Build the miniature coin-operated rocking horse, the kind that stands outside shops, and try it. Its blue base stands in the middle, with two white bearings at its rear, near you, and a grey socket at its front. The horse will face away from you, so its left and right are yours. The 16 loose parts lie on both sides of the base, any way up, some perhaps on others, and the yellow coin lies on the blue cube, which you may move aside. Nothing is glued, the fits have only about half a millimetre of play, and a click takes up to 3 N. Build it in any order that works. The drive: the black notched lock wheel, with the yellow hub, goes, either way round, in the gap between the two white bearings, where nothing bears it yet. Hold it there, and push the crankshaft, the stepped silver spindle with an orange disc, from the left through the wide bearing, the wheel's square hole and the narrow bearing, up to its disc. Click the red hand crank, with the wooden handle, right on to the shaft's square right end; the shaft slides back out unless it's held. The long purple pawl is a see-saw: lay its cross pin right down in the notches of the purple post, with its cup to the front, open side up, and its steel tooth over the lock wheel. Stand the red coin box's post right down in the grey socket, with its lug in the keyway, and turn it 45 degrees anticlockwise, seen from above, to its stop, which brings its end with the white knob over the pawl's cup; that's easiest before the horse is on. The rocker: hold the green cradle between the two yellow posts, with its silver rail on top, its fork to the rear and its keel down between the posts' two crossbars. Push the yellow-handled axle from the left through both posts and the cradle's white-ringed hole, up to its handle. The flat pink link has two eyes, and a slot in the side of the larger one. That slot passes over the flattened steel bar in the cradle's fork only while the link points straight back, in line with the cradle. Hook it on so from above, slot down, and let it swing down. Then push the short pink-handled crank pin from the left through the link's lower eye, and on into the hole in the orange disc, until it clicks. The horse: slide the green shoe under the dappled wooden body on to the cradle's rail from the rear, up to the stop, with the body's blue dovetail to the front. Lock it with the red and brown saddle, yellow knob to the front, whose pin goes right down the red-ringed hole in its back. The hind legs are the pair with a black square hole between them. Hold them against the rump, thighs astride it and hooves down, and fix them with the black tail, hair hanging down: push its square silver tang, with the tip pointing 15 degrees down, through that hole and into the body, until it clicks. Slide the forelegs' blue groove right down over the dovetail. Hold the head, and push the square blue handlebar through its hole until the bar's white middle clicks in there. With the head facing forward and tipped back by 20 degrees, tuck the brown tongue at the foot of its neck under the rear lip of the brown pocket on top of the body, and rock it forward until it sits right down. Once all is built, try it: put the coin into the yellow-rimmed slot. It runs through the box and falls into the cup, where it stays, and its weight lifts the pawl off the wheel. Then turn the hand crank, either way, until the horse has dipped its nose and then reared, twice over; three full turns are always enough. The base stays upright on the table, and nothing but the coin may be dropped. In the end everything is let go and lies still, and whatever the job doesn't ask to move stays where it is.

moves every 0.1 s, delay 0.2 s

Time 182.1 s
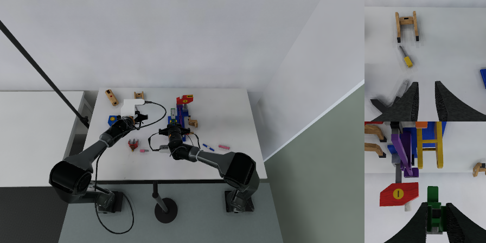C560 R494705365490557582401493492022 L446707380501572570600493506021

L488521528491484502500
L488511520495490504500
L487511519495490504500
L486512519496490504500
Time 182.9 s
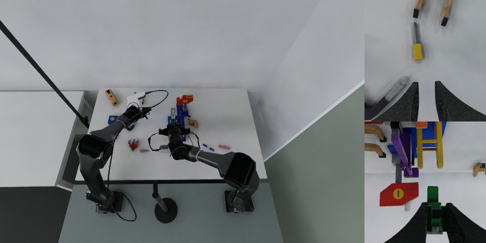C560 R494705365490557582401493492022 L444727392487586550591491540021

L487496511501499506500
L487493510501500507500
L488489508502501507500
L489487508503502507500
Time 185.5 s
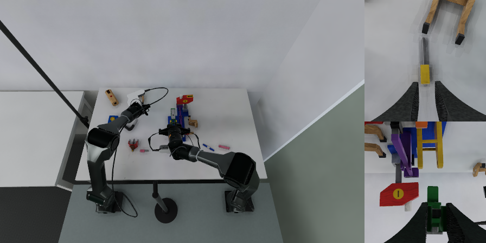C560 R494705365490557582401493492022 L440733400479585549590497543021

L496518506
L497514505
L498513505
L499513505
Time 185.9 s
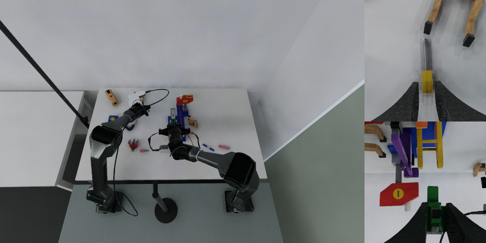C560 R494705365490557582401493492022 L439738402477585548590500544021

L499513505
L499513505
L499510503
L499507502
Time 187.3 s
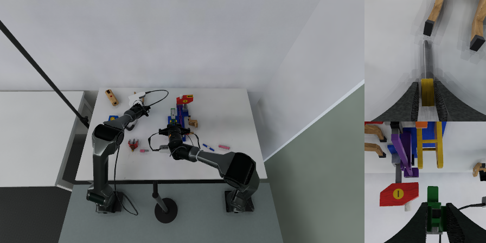C560 R494705365490557582401493492022 L438742404477585548590499545021

L500500500499500500480
L500500500499500500490
L500501498499500500490
L500500498499500500490
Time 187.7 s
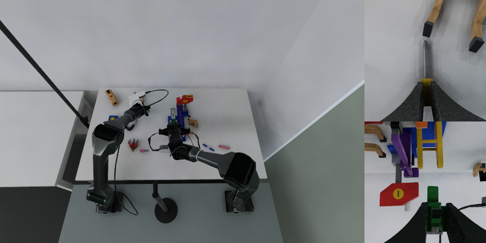C560 R494705365490557582401493492022 L438742405477585548590499545011

hold
hold
hold
hold
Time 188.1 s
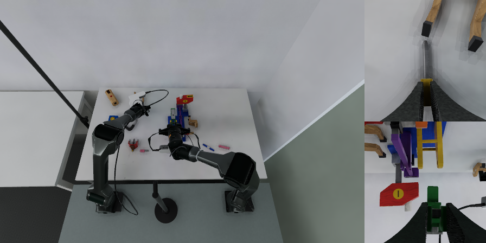C560 R494705365490557582401493492022 L438742404477585547590499544011

R500507500 L499490499
R500514500 L500479499
R499517500 L500472499
R499518500 L501467502
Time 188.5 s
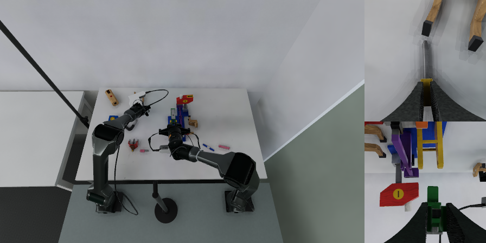C560 R494706365489556582401492492022 L438742404477586546589500545011

R499514500 L504470501500507500490
R500509500 L506475498497512501490
R500506500 L508482496495518502490
R501505500 L511486496494521501490
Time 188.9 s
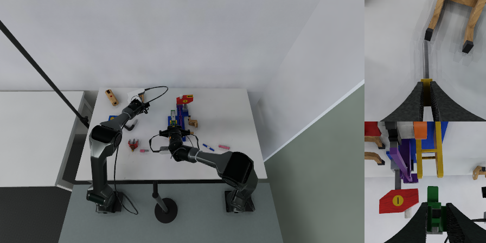C560 R494710365489556582401491492022 L438734403479587544591502541011

R501505500 L513489497495523501490
R501505500 L514489498496524500490
R501504500 L515489499498524499490
R501502500 L515488500499524499490
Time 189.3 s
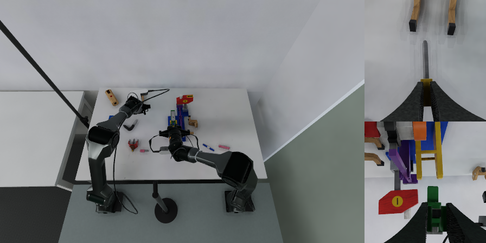C560 R494710365489556582401492492022 L441732400487591539598506517011

L515488500499524498490
L515488499500523498490
L515488499500523497490
L516488499501523496490
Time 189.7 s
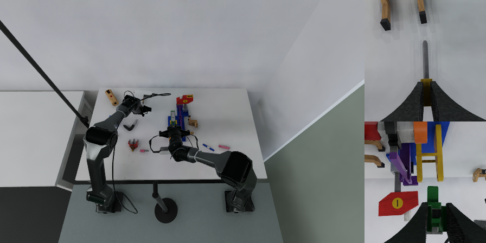C560 R494711365489557582401492492022 L444731397498594535599506490011

L516488499501523495490
L516488499502523494490
L516488500503523493490
L517487499503523493490
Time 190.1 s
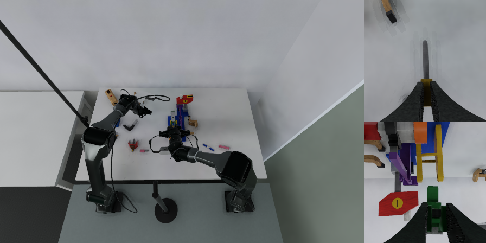C560 R494711365489557582401492492022 L448730395510595530593502464011

L517487499504522493490
L518488498504522493490
L518488498504521492490
L519489497505521491490
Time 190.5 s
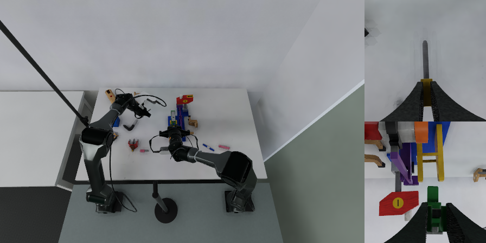C560 R494711365490557582401493492022 L451728393523594526580497440011

L519489496505521491490
L520490495505521491490
L520491493504521491490
L520491492504521490490
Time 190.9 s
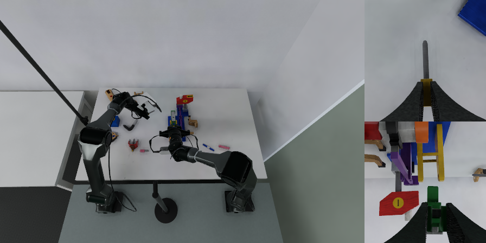C560 R494711365490557582401493492022 L454726391534592521561495421011

L521491492505521489490
L521493491505521489490
L521493490505520488490
L521493488504520488490
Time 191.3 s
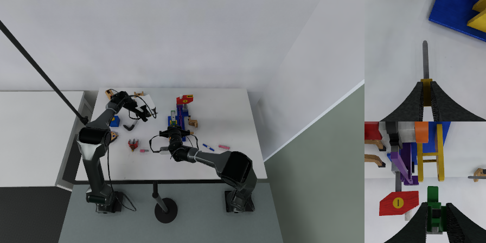C560 R494711365490557582401493492022 L458724388545588516539498408011

L521494485503517488490
L519495484502514488490
L517495485501511489490
L515493489501507490490
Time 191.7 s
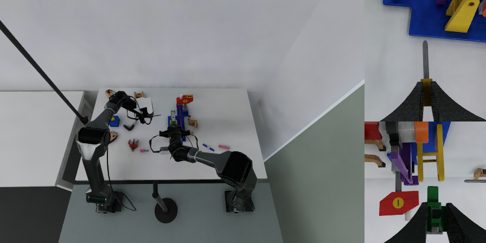C560 R494711365490557582401493492022 L461723385553584510517501401011

L514493490500503491490
L513493489499500492490
L512493489498499492490
L512493490498498493490
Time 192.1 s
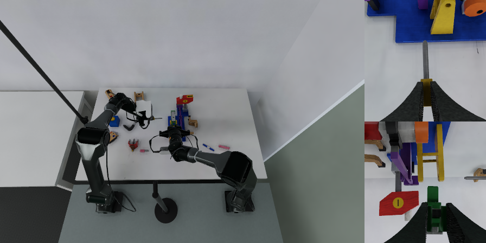C560 R494711365490557582401493492022 L462723381556582507508503400011

L512493492499498493490
L511493495499498493490
L512494497499498493490
L512494499498498493490
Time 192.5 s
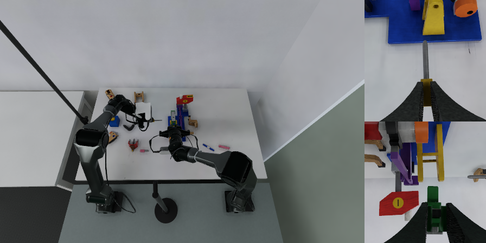C560 R494711365490557582401493492022 L462723379557582507508503400011

L511494499498497493490
L511494499498497493490
L511494499498497493490
L510495499498498495490
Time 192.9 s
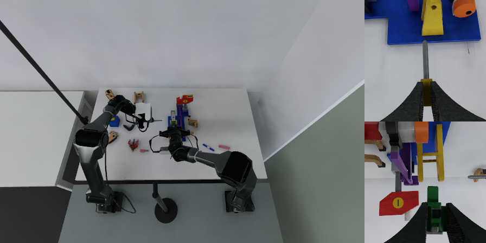C560 R494711365490557582401493492022 L462723379558581507508503400011

L507496499499499496490
L504498499
L503499499
L502500499
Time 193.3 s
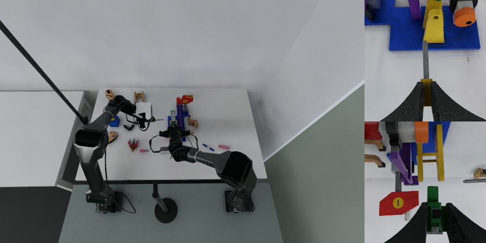C560 R494711365490557582401493492022 L464722379561579508510502401011

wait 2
R499505500
R499511500
R499509500
R499510500
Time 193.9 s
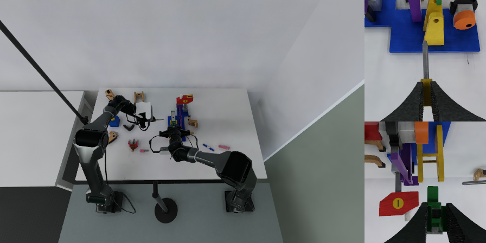C560 R494712365490557582401493493022 L465721379562578508510502401011

R498509500
R498510500
R498509500
R498508499501499500490
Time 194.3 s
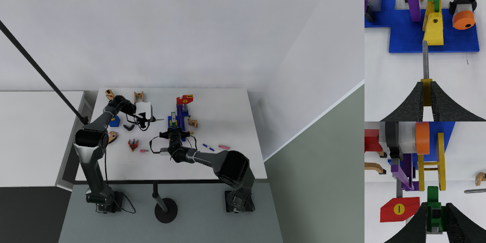C560 R494715365491557582400493494022 L465721379562578508510502401011

R498508499
R498509499
R499506500
R499503500
